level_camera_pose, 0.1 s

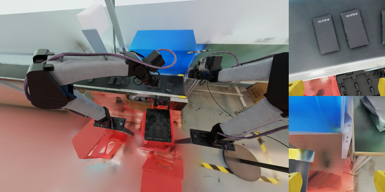R 357 483 466, 8 66 75, 99 1 -11, 71. L 0 400 349, 17 85 49, 94 1 -34, 73. Camera 546, -7 86 51, 100 8 0
R589621367508566575599501489071 L500600337517585549594501466073

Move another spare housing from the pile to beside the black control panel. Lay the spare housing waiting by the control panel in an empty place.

R596618372499563578600502500072 L508604337516584552594502467072
